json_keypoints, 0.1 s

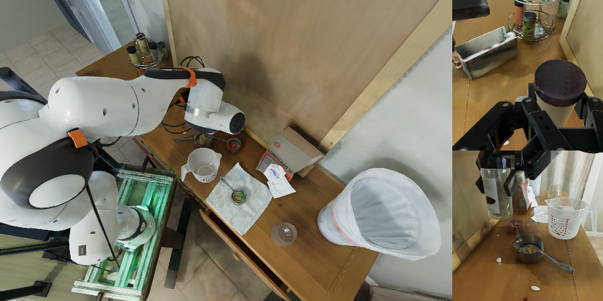R 154 515 216, -62 61 -49, 69 72 4, 42. Camera 381 -52 909, -6 45 -89, 99 15 1
{"arm": {"points": [228.3, 441.2, 274.7, 132.9, 492.3, 214.5, 175.6, 537.2, 216.7]}}

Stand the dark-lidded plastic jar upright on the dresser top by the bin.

{"arm": {"points": [268.6, 345.0, 289.0, 201.9, 425.5, 229.0, 220.0, 437.6, 229.0]}}
